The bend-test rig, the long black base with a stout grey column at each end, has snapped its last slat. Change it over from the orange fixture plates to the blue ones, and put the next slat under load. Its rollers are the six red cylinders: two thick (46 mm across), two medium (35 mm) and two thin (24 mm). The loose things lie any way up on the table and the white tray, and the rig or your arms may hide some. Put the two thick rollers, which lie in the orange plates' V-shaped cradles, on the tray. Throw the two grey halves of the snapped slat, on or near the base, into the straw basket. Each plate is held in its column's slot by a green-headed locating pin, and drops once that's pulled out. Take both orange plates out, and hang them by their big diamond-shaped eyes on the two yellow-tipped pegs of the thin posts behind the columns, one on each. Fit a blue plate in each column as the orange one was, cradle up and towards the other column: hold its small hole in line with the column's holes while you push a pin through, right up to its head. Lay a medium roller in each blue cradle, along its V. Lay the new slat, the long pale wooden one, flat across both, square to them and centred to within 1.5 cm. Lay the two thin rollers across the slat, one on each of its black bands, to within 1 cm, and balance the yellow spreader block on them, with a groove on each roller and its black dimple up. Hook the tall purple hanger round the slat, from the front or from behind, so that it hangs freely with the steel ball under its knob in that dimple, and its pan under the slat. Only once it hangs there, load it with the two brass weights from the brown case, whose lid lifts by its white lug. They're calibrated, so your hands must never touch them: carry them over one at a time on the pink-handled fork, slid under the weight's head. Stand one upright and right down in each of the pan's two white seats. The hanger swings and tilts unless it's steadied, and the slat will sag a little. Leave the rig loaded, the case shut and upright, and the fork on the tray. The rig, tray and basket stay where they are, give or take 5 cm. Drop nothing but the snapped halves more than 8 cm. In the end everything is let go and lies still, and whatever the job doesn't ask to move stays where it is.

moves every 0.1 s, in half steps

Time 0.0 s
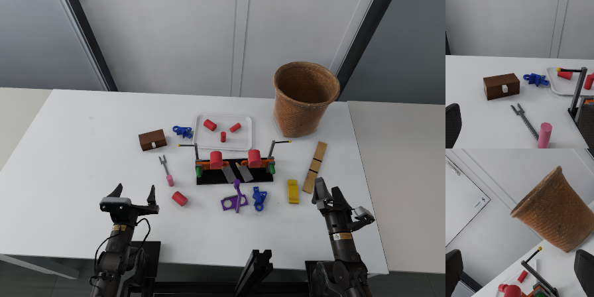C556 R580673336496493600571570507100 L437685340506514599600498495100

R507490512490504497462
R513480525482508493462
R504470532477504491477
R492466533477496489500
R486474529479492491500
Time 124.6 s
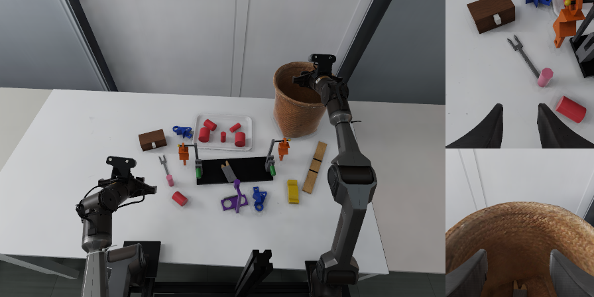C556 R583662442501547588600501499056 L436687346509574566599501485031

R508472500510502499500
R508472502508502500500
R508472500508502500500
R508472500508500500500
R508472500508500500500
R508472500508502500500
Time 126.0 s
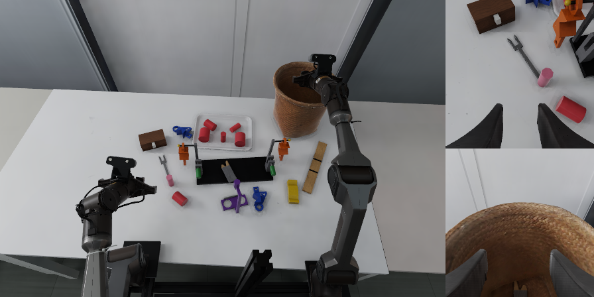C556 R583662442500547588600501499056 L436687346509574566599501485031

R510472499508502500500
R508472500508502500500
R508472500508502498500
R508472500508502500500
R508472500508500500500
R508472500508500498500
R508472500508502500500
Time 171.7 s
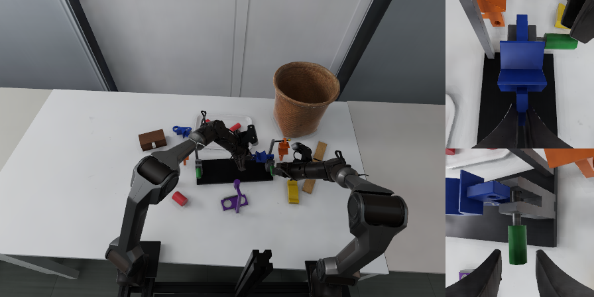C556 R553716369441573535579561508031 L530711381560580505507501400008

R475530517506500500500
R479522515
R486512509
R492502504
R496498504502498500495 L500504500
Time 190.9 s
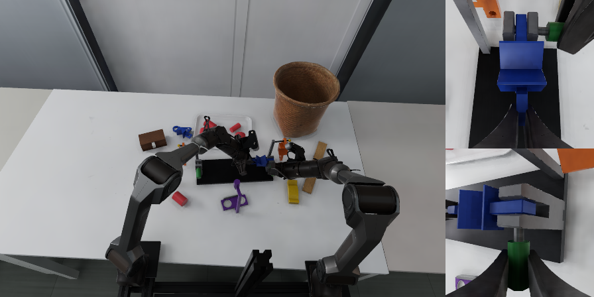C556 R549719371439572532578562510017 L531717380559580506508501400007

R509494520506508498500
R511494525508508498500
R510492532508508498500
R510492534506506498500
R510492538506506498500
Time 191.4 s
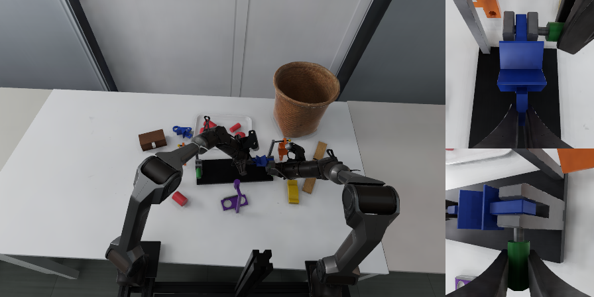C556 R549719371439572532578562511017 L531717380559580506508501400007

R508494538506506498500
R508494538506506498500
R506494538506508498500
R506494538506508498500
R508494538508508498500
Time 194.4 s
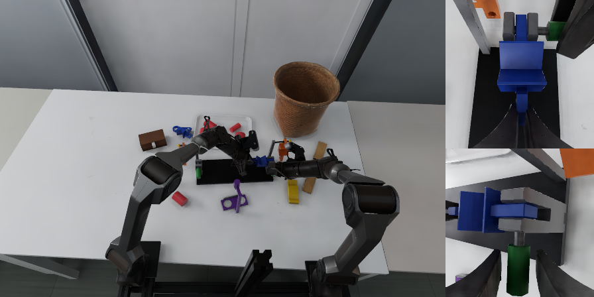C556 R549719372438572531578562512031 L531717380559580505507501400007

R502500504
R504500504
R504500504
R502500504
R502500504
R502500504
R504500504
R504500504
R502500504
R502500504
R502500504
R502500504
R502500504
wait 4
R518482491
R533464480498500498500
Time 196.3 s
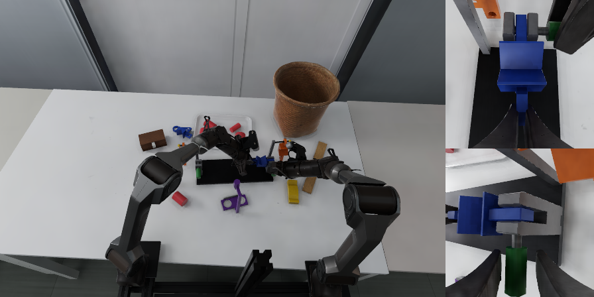C556 R551718372439572533578561510031 L531717380559580505507501400007

R555476477495504486500
R567496472490506472500
R575520482490512462500
R582532492492518458500
R588534501498522456500
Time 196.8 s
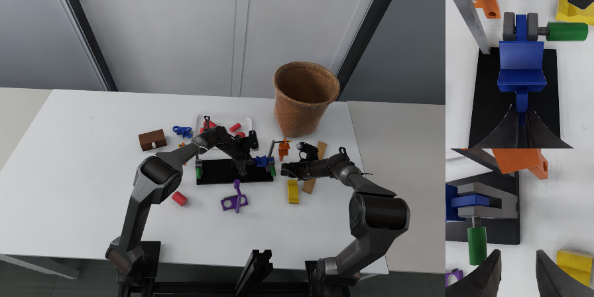C556 R564718369457584533589545501031 L531717380559580505507501400007

R590534505500524456500
R591528509504526458500
R591522511508528460500
R589514515514528463500
R587508519518528465500
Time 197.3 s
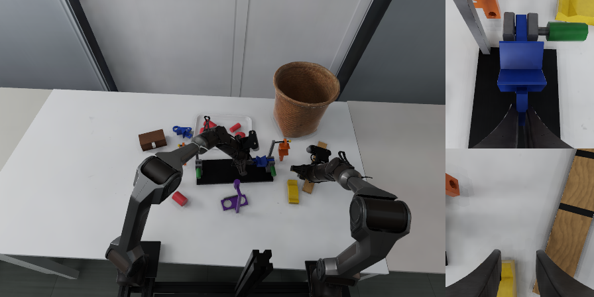C556 R583724371489590541597520483031 L531717380559580505507501400007

R579502524526526469500
R574498526533526472500
R553494525531520482500
R535492522530514490500
R517494519524506497500
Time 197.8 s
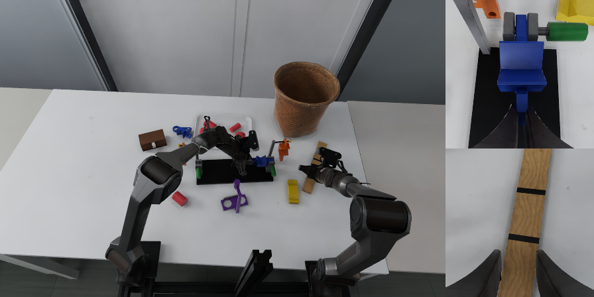C556 R594724374509581557595510471031 L531717380559580505507501400007

R507496516522502501500
R491496515527498511500
R475498515531494520500
R453498511530490530500
R438496507528484537500
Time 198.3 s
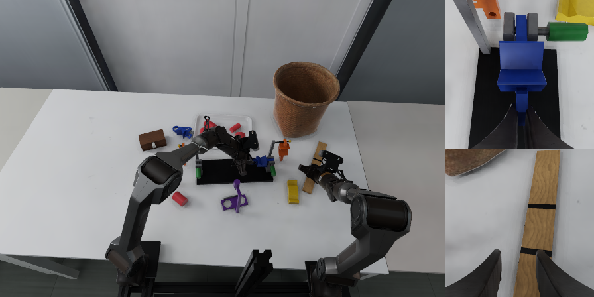C556 R591722377501569572593526474031 L531717380559580505507501400007

R430494498520482541500
R421492492516478541500
R419490484510474541500
R419490478506472542500
R418488472502470542500
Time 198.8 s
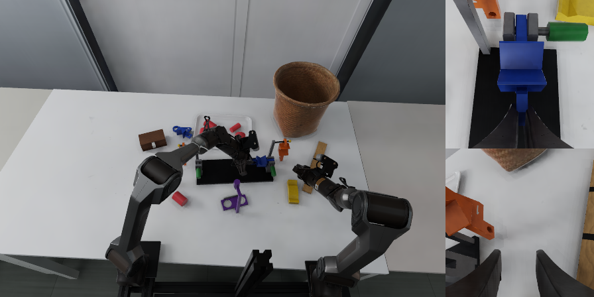C556 R577720375473558577584553490031 L531717380559580505507501400007

R418488466498470542500
R424486464494470538500
R432486464492472534500
R452492471493478524500
R461494474495480518500
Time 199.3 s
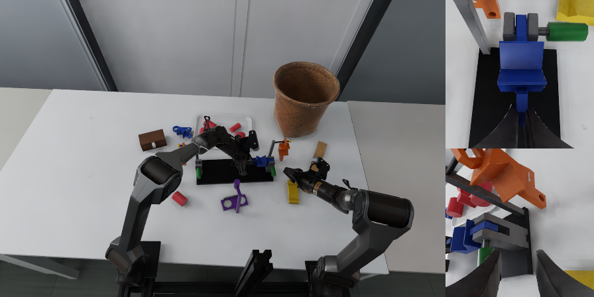C556 R565716370448550569570571501031 L531717380559580505507501400007

R469494476495482516500
R469494478495484514500
R477496483497488510500
R481496487496490508500
R483496487496490508500
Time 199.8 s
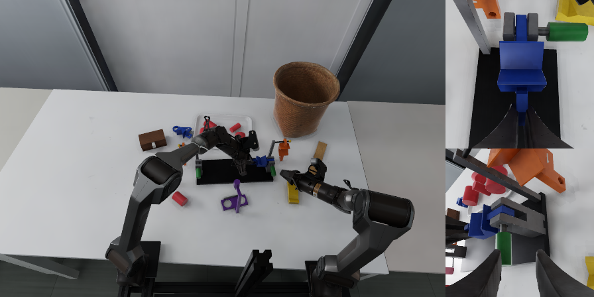C556 R560715367440548564564576504031 L531717380559580505507501400007

R483496485496488508500
R483494487498488508500
R483494489498488508500
R485494491498490508500
R490496495498492506500
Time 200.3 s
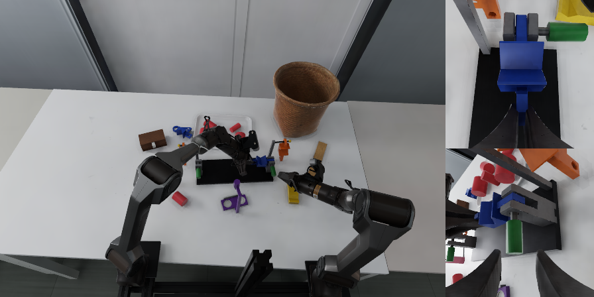C556 R558714364434546560560579505031 L531717380559580505507501400007

R494496496498494504500
R496498500
hold
hold
hold
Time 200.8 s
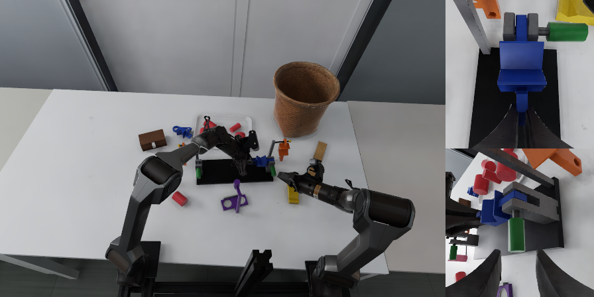C556 R557714364433546559560580505031 L531717380559580505507501400007

hold
hold
hold
hold
hold
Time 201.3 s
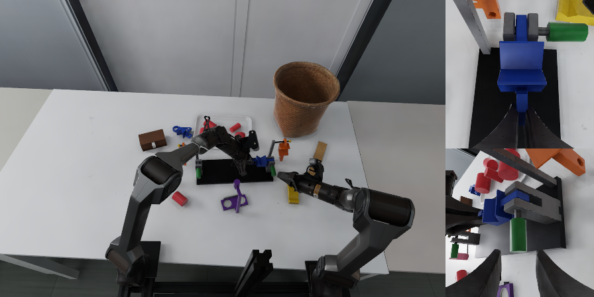C556 R557713364432545558559580506031 L531717380559580505507501400007

hold
R488508509504500500500
R481512515506502500500
R479512517508502500500
R481508517506502500500
R483508515
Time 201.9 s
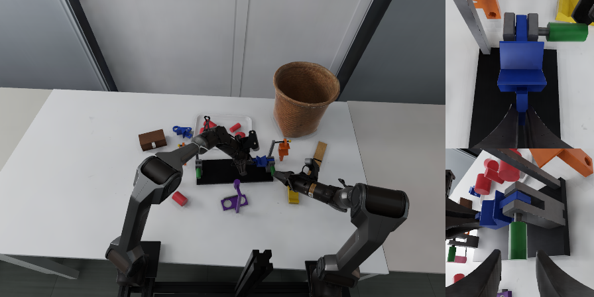C556 R554716366432544559559580508031 L531717380559580505507501400007

R485508513
R487508515
R491506511
R491506511
R491506511
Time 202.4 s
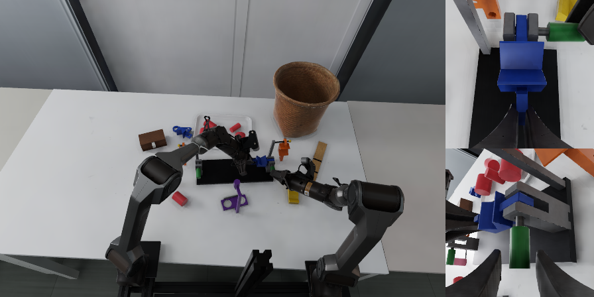C556 R551717368432543559558581509031 L531717380559580505507501400007

R491506511
R496506508
R500506506
R500504504502502496495
R500504502502502496495
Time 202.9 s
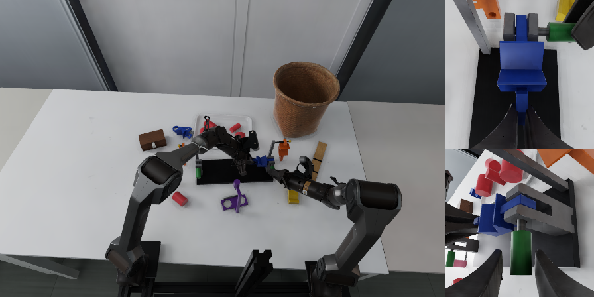C556 R550717369432542560558581509028 L531717380559580505507501400007

R502504502502502498495
R502504500500502498495
R500504500500500498495
R500504500500500498495
R502504500500502498495
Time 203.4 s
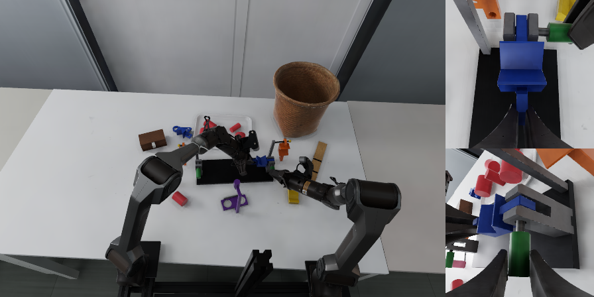C556 R550718369432542560558581509020 L531717380559580505507501400007

R500502500500502498495
R500502500500500498495
R500502500500500498495
R502502500500502498495
R502502500500502498508
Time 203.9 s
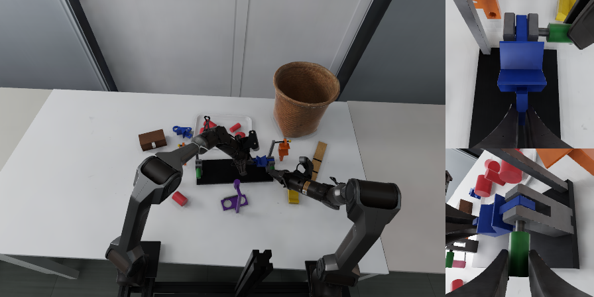C556 R550718369432542560558581509018 L531717380559580505507501400007

hold
hold
hold
hold
hold
hold
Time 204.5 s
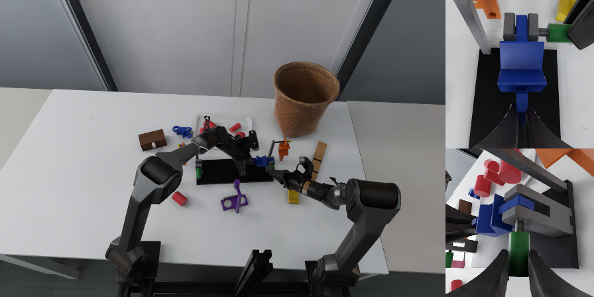C556 R550718369432543560559580509018 L531717380559580505508501400007

hold
hold
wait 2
R500498502502500500500
R502496506506500502500
R503494510506502502500
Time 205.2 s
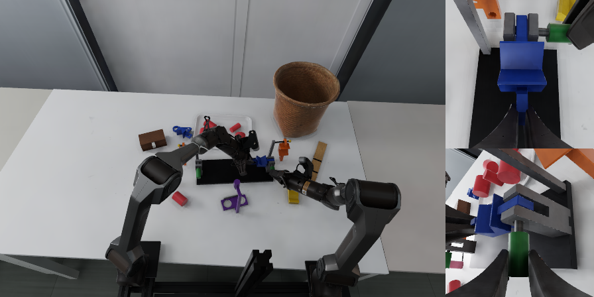C556 R550718370433543561560580509018 L531717380559580505508501400007

R505492514506502502500
R505490520506502502500
R505488524506502502500
R504488528506502502500
R504490532506502502500
R504490532506502502500
R502490530
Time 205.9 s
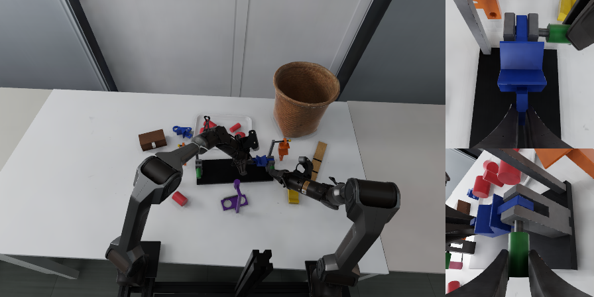C556 R550718370433543561560580510018 L531717380559580506508502400007

R501490526
R503490526
R505490526
R505490526
R503490526
R503490526
R503490526
R503490526
R503490526
R503490526
R505490526
R505490526
R505492520504502502500
R503494514
R503494510
R502494506
R503492512
R505490518504502504500
R505488522504502504500
R505488526506502504500
R506488530506502504500
R504488534506502504500
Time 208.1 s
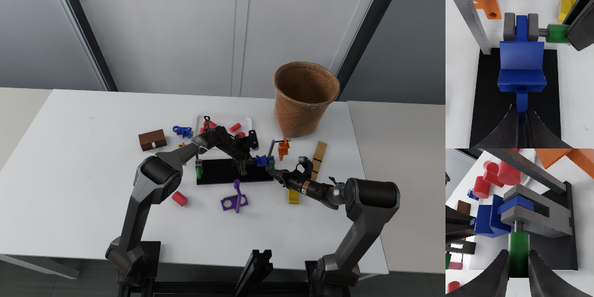C556 R550718370433542561560580510018 L531717380559580506508502400007

R504488532
R504490530504502502500
R504490530
R504490530
R504490528
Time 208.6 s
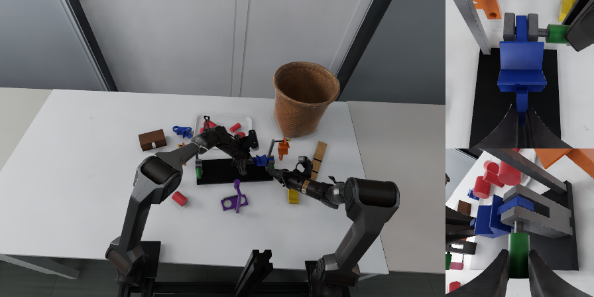C556 R550718371433542560559580510018 L531717380559580506509501400007

R506490528
R506490530506502502500
R506490530506502502500
R504490528506502502500
R504490528506502502500
R504490528506502502500
R504490528506502502500
R504490528
R506490528
R506490528506502502500
R504490528504504502500
R506490528504504502500
R506490528506502502500
R506490528506504502500
R506490528506502502500
R505490526506502502500
R506490528506502502500
R506490528506502502500
R505490526506502502500
R505490526506504502500
R506490528506504502500
R505490526506502502500
R503488520 L498500500
R503486514 L496500502
R503486510504502500500 L496500502
R500486504
R503484510
R505482516506504504500
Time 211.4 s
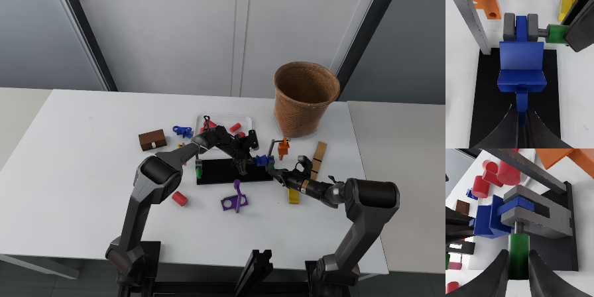C556 R550718371433543560560579510018 L531717380559580506508501400007

R505480522506504504500 L496500502
R505480526506504504500 L498500502
R504480530506504504500
R504480534506504504500 L496500502
R504480532506502504500 L496500502
R502482530506502504500
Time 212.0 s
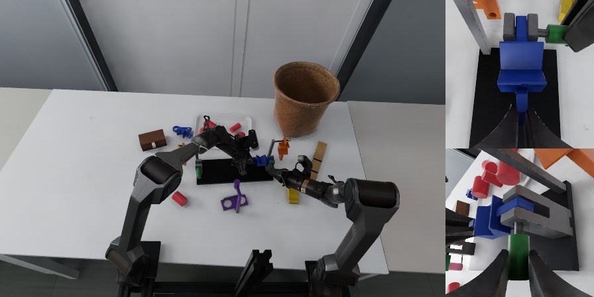C556 R550718371433544560560580508018 L531717380559580506508501400007

R502482530508502504500 L498500502
R504482528508502502500 L498500502
R504482528508502502500
R504482528508502502500
R504482528508502504500
R504482528508502504500
R504482528508502502500
R504482528508502502500
R504482528508502504500
R504482528508502504500
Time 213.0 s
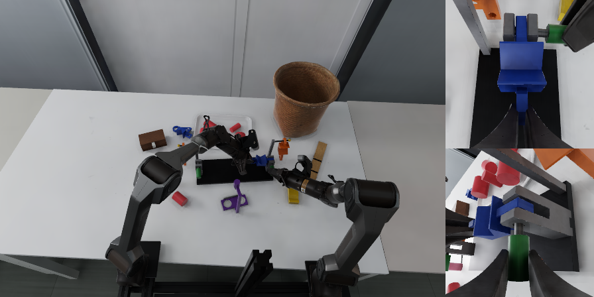C556 R550718371433544560560580509018 L531717380560580506508501400007

R504482528508502504500
R504482528508502504500
R503482520508502504506
R503484514508500504500
R503486510506500502500
R500486506506500504500
R503484512508502504500
R505480516508502504500
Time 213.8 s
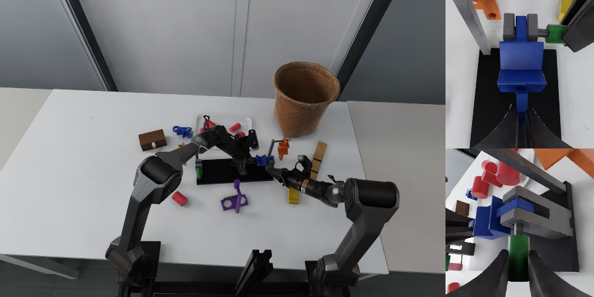C556 R550718371433544560560580509018 L531717380560580506508501400007

R505480520508502504500
R505478526510502503500
R504478530510502503500
R504478534508502504500
R502480532508502504500
R502482532508502504500
R502482530508502504500
R502480530508502504500
R502480530508502504500
R502482530508502504500
R502482530508502504500
R502482530508502504500
R502480530508502504500
R502482530508502504500
R504482530508502504500
R504482530508502504500
R502480530508502504500
R502480530508502504500
R503486522508502504500
R505490516508500502500
R505492512508500502500
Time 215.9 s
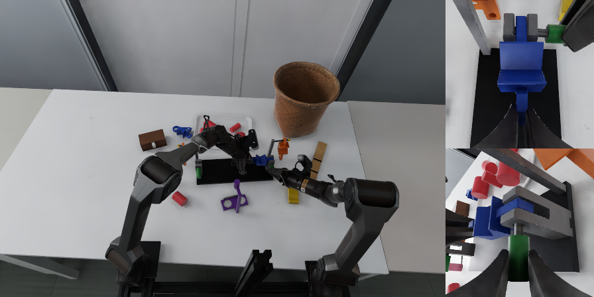C556 R550718372433544560560580509018 L531717381560580506508501400007

R506496508506500502500
R507492512508502502500
R509488518508502504500
R509488524508502502500
R510488528508504502500
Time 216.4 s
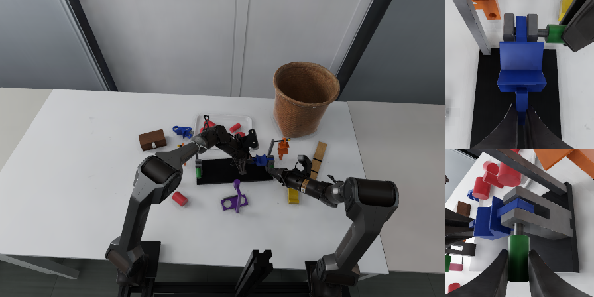C556 R550718372433543560559580510018 L531717381560580506508501400007

R508488532508504502500
R508488536508502502500
R506488534506502502500
R506490532506502502500
R506490530506502502500
R506490530506502502500
R508490530506504502500
R508490530506504502500 L500502496
R508490530506504502500 L500502496
R508490530506504502500 L502502496
R508490530506504502500 L502502496
R508490530506502502500 L500502496
R508490528506504502500 L500502496
R508490530506504502500 L502502496
R508490528506504502500 L502502496
R508490528506504502500 L502502496
R508490528506504502500 L500502496
R508490528506504502500 L500502496
R508490528506504502500 L502502496
R508490528506504502500 L502502496
R508490528506504502500 L502502496
R508490528506504502500 L502502496
R508490528506504502500 L502502496
R508490528506504502500 L502502496
R508490528506504502500 L500502496
R506490528506502502500 L500502496
R508490528506504502500 L502502496
R508490528506504502500 L500502496
R508490528506504502500 L500502496
R507492522506502502500 L498500500
R507494516 L496500504
R507494512 L496500502
R506496508504502500500
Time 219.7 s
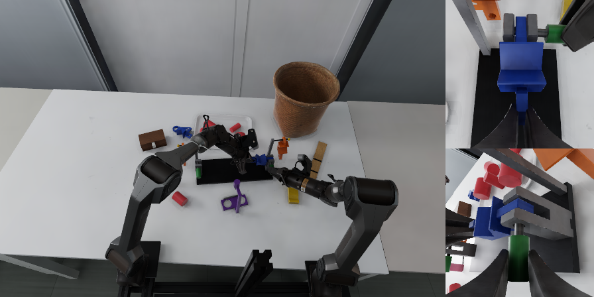C556 R550718372432542560559580510018 L531717381560580506508502400007

R509494512506504500500 L496500502
R509490518506504502500
R509490524506504502500
R510488528506504502500
R510488532506504502500
R508488536506504502500 L496500502
R508490534506504502500
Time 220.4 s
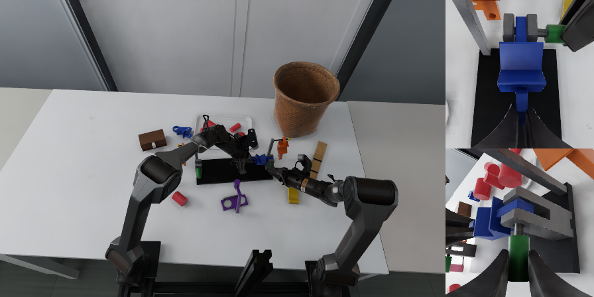C556 R550718372432542560559580510018 L531717381560580506508502400007

R506492534
R508492532
R508490532
R508490530
R508490530
R508492530
R508492530
R508490530
R508490530
R508492530
R508492530
R508490530
R508490530
R505492524504502500500 L496502502502500502493
R505494518 L496502506
R505494516 L494504506
R503496510502500500500 L494504508
R502498506 L493504512502498502493
R502498504 L493504512
R500498504 L493506512502498502529
R502498504 L493504512502498502529
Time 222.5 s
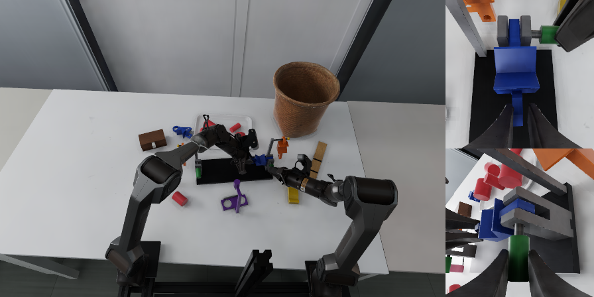C556 R550718373432542560559580510018 L531716379560580504505501400024

R502498504 L491506519502494502520
R502498504 L484512535504486502500
R502498504 L480516539504484502500
R502498504 L480516539504484502500
R502498504 L480516539504484502500
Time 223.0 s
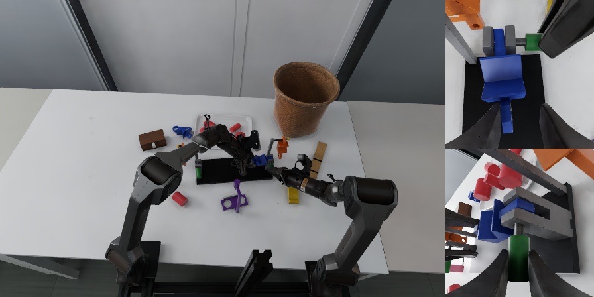C556 R550718373432542560559580510018 L532715378560580502502501400035

R502498504 L480518539504484502500
R500498504 L478520541504484502500
R500498504 L482520533502486504500
R500498504 L482520533502486504500
R500498504 L482518533502486502500
R500498504 L482518533502486502500
L482518533502488504500
L482520533502488504500
L482518533502486502500
L482518533502486502500
L482520533502488504500
L482518533502488504500
L482518533502486502500
L482518533502486502500
L482520533502488504500
L482520533502488504500
L482518533502486502500
L482518533502486502500
L482520533502488504500
L482518533502488504500
L482518533502486502500
L482518533502486502500
L482520533502488504500
L482520533502488504500
L482518533502486502500
L482518533502486502500
L482520533502488504500
L482518533502488504500
L482518533502486502500
R500498502498500500508 L476510535502486502500
L470504536502488504500
R500498500496500500500 L466500536502488504500
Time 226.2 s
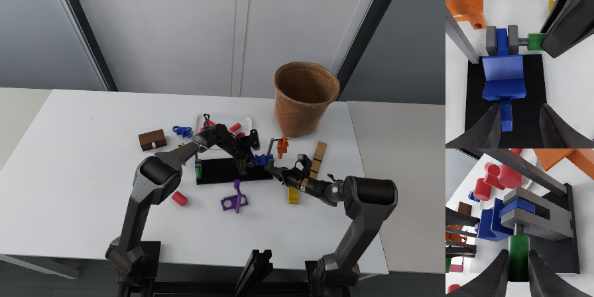C556 R550718373432542560559580511018 L532714378560580503503501400035

L470500536504488502500
L470500534504488502500
R500498500494500500500 L470500534502488504500
R500498498492500500500 L470502532502488504500
R500498496492500500500 L472508532502488504500
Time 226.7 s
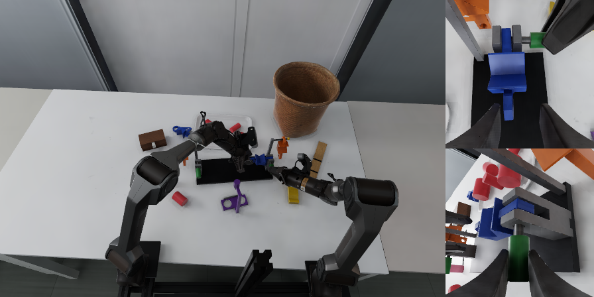C556 R550718373432543560559580508018 L530711379561579503503502400035

R498498496492498500500 L476510533502488504500
R498498494492498500500 L478512531502488504500
R498498494492498500500 L478514531502488504500
R498500492490498499500 L480514531502488504500
R496500492490498499500 L480512531502488504500
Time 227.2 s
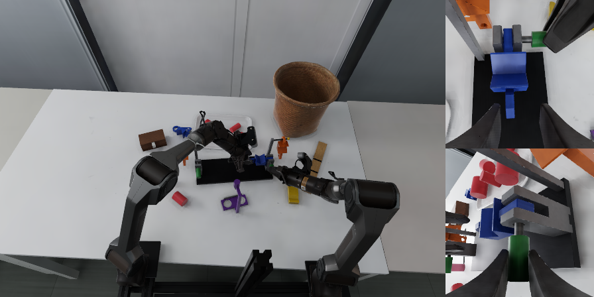C556 R550718372433546558559581504018 L529711379560580503503502400035

R496500494492498498500 L480512531502488504500
R498500494 L480512533502488502500
R498500494 L480512533502488502500
R496502494 L480512533502488502500
R498502496 L482512533502488502500
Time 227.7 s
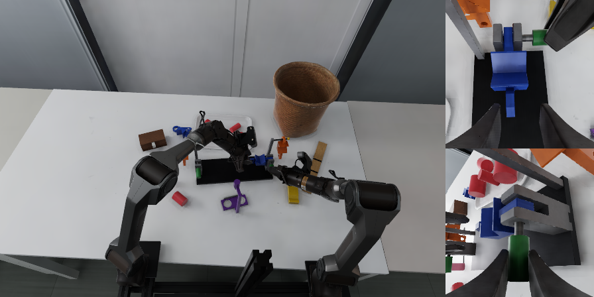C556 R550717372433547557559581503018 L529711379560580503503501400035

R498502496 L482512531502488502500
R498502496 L482512531502488502500
R498502496 L482512531502488502500
R498502496 L482512531502488502500
R498500496 L482512531502488502500
R498500496 L485512527502490502500
R498502496 L491512521502492502500
L495512512502494502500
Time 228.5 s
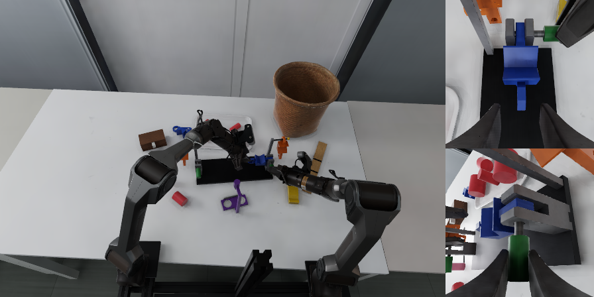C556 R550717372433548556559581502018 L527711382560580505506502400035

L496512508
L496512508
L496512506
L496512504
L496512504
L496512504
L496512504
L496512504
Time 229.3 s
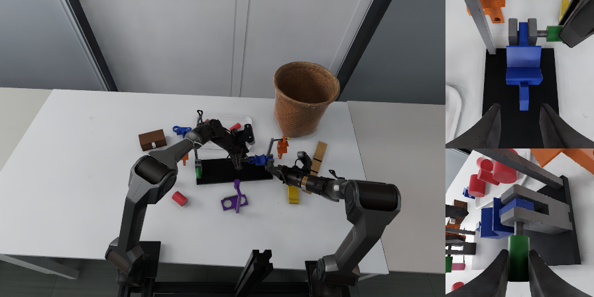C556 R550717372433548556559581502018 L527711382560580507507503400035

L496510504
L498508502
L498506502
L498504500
L500504500
L500504502
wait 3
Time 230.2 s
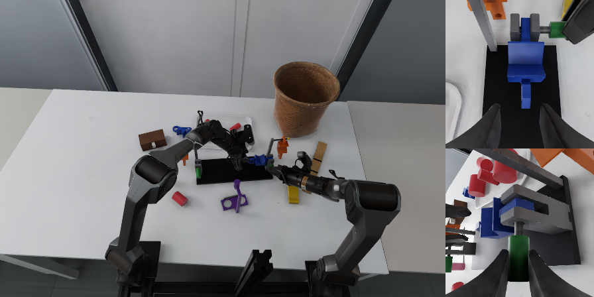C556 R550717372433548556559581503018 L527712383559580507508502400035

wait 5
R500498504
R501496510502500502500
R501496514
R501494518
R499494522
R499492524502502502500
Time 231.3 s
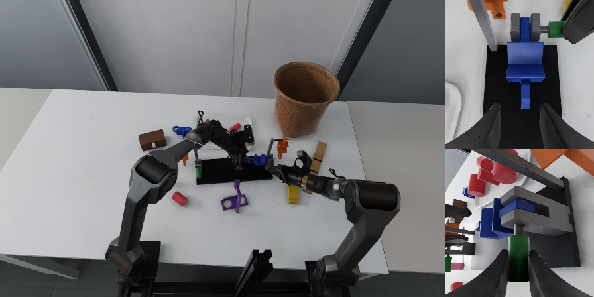C556 R550717373432548556560580503018 L527713383559580507508502400035

R499492526
R502492528
R501492526
R503492522
R503492518
